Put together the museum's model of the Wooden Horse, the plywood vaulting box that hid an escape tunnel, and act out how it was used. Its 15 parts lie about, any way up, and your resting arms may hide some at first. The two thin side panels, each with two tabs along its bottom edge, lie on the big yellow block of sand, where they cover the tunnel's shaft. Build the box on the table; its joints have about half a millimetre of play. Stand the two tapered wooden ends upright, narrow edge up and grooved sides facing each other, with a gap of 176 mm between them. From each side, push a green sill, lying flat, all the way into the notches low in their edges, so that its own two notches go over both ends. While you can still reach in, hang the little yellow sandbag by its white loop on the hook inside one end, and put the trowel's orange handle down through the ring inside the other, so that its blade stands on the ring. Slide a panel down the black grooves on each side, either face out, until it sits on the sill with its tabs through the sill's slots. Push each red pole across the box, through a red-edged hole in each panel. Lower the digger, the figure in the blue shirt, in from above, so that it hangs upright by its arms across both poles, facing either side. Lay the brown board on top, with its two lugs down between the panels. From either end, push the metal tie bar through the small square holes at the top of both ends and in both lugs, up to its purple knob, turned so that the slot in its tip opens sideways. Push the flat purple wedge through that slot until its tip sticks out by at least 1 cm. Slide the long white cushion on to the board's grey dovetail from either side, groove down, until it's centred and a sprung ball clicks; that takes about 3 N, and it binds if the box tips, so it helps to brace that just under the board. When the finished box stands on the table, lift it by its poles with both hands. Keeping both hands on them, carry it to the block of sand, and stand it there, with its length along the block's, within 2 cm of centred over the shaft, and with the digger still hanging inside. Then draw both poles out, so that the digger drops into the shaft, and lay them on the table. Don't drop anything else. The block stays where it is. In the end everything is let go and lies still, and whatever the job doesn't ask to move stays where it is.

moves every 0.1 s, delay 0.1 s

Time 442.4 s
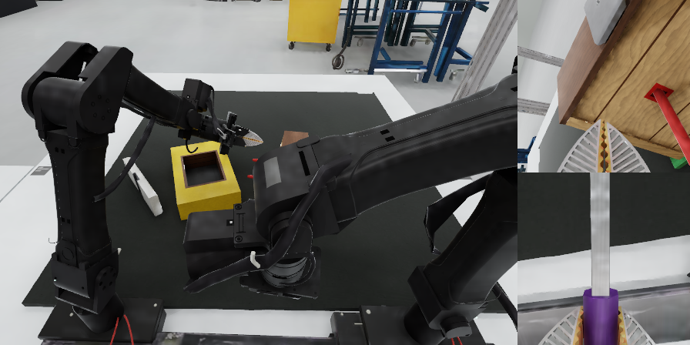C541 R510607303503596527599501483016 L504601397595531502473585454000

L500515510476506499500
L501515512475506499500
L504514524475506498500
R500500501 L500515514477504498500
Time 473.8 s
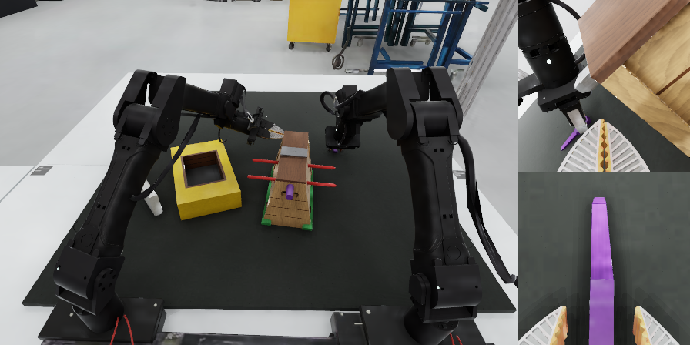C541 R567638438502586550600501495033 L521609414595526485471568433000

R501502498
R500502498
R500502498
R501502498
R501502498
R500502498
R500502498
R501502498
R501502498
R501502498
R500502498
R500502498
R500502498
R500502498499500500466
R500502498499500500466
R500502499499500500486
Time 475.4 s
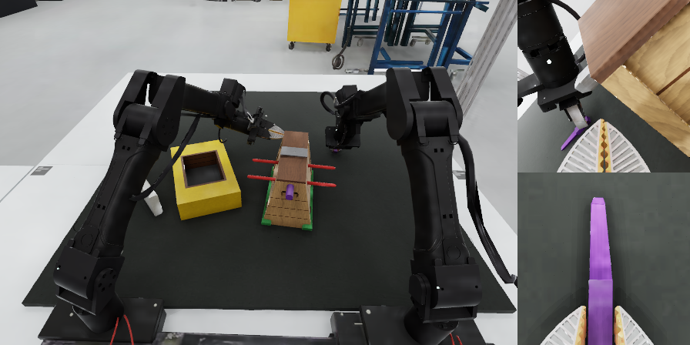C541 R567638438502586550600500495012 L521609414595526485471568433000

R500502498499500500490
R500501499499500500490
R500502499499500500490
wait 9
R500493497 L494497499499500500490
R500484495498500500490 L487494497
R499471495 L478488497
R499458496498499500490 L471480498499500500500
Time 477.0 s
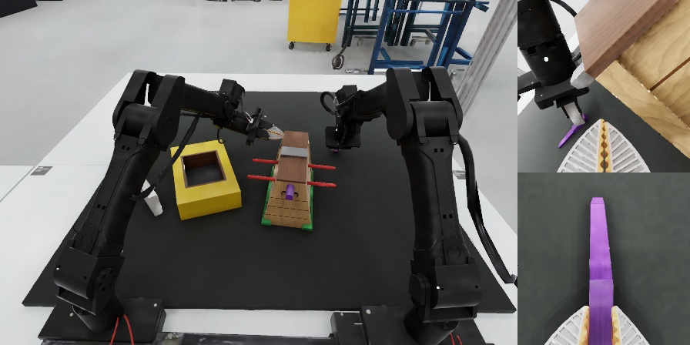C541 R567638438502587549600500495011 L519610414595526485471567432000

R497450496501495500490 L465469497497498499540
R495442499504491500490 L463460494496495498540
R492440498507484501490 L466453490493492497540
R490437498509478502490 L469453486490489497540
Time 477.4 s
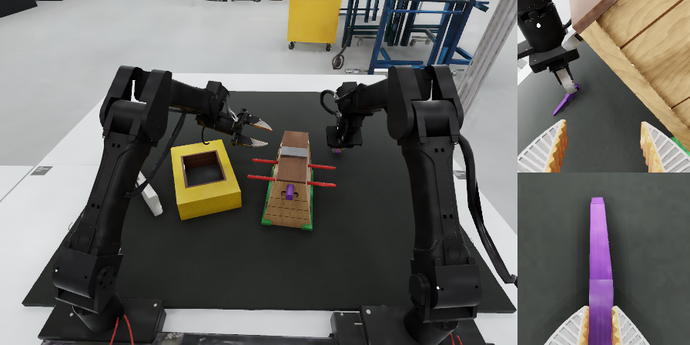C541 R567636434502591542600498499011 L508609414595528488473561425043

R488438497511473504490 L493458487488489497540
R487444492510471504490 L513463491489490497525
R485452486508470504490 L527470496493493498508
R483456484507469504490 L533476497496496499500
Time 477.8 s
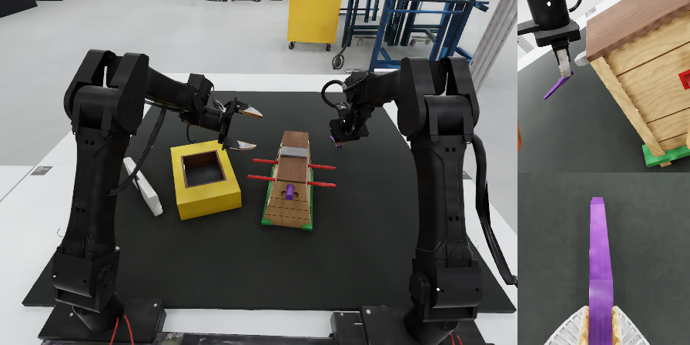C541 R566628431492590542598499521011 L503601409596527495482548414089

R482457483507468505490 L525479499
R482455483507468505490 L513481502502497499500
R483454482507468505490 L504481504504497499500
R483453481507468505490 L501481505505497499500
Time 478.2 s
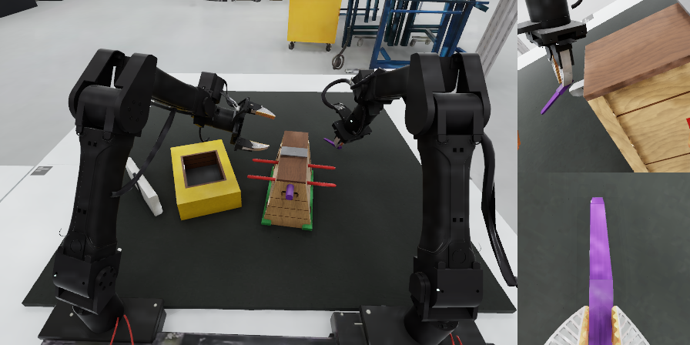C541 R564626426479591537588501547011 L510601406596527493482543412090

R483452481508468505490 L501480505505498499500
R483449483509469506490 L501480504505498499500
R483445485510469506490 L501483503505499499500
R483443487510469507490 L501488503504499499500
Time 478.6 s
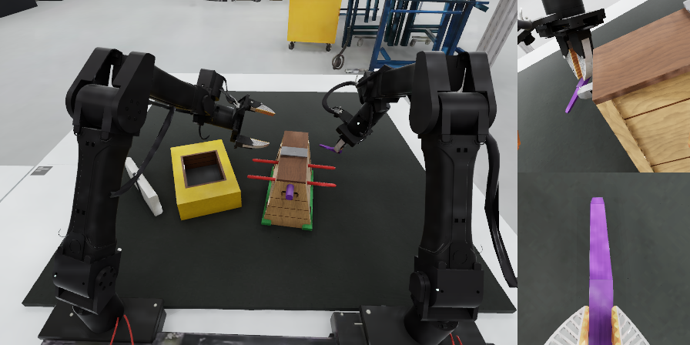C541 R562625419469591526572505570011 L510598407596526495483545412090

R483443486510469507490 L501496502
R483447483509469507490 L501501501
R483453480507469507490 L501503500
R484457479506470507490 L501503499
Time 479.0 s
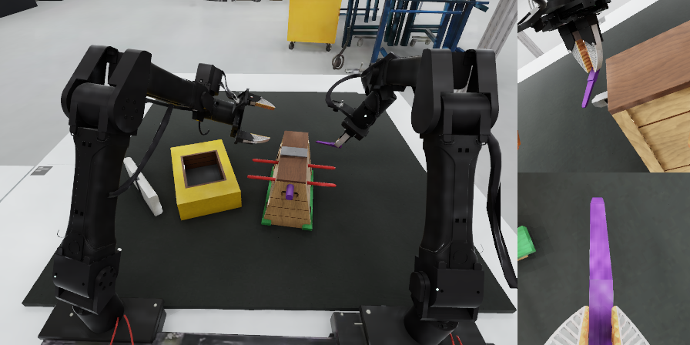C541 R560618416461590520552504585011 L510595408597526497485548413090

R482461481505472507490 L501503499
R481468481504474507490 L500503499
R478477484503481506490 L500503499
R476482486502486506490 L500503499
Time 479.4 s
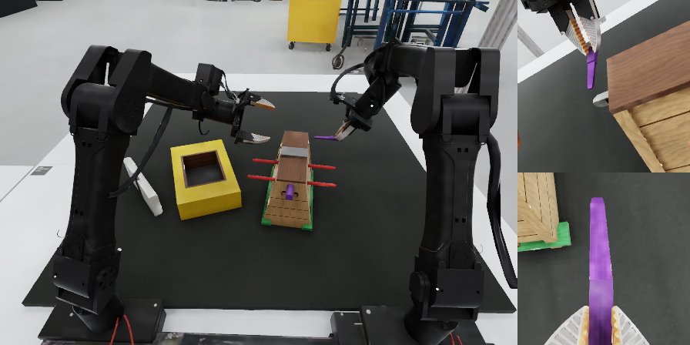C541 R558609412456589512526500597011 L510595408597526497485548413090

R478483490502492506490 L500503499
R476483492502494506490 L500502500
R475483492502496507490 L500502500
R475483492502497507490
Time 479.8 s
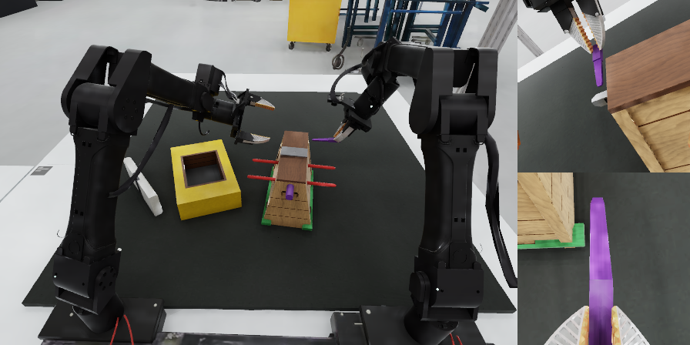C541 R556609410455589508519500598011 L510595408597526497485547413090

R476483491502498507490
R476482491502498506490
R476479492503499506490
R479476495504499506490
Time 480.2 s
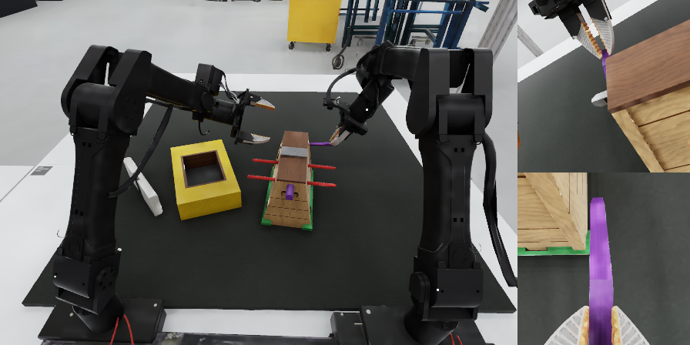C541 R553611408455589505517503598011 L510595408597526497485547413090

R482475497505500506490
R485473499506500506490
R486473499506501506490
R486473498505501506490
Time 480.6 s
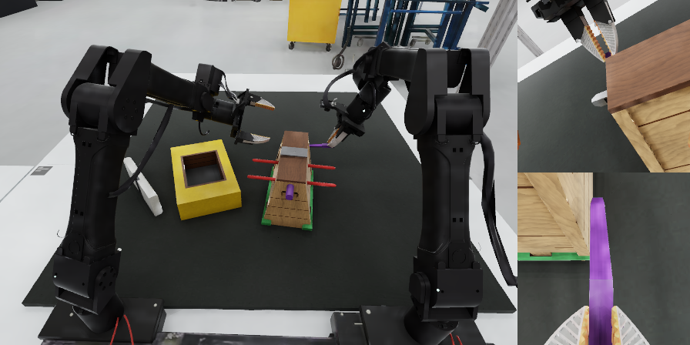C541 R552612407455589504516504599011 L510595408597526497485547413090

R486473498505500506490
R487472499506500506490
R490477500505500505490
R494485500503500503490
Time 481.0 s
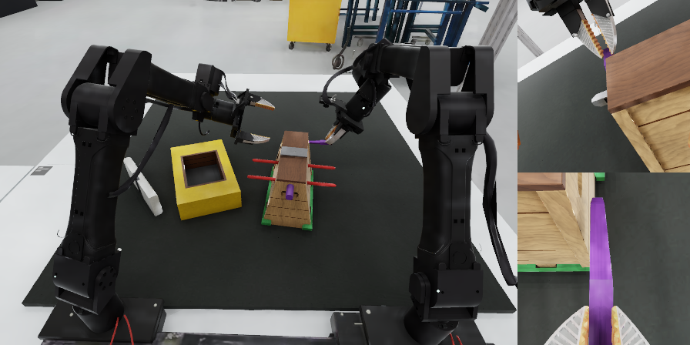C541 R549608407452587506516502599011 L510595408597526497485547413090

R498496501
R500503501
R501503501
R501503501
